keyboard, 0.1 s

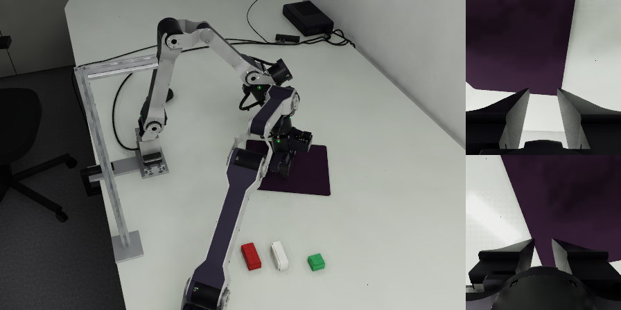R 148 897 893, 17 98 -7, 37 0 93, 25. L 169 894 1049, 54 82 -20, 17 12 98, 34. Camera 955, 0 68 73, 100 0 0

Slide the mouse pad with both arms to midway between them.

R> f4 w2 q1 x1 L> f2 w5 q1 x1
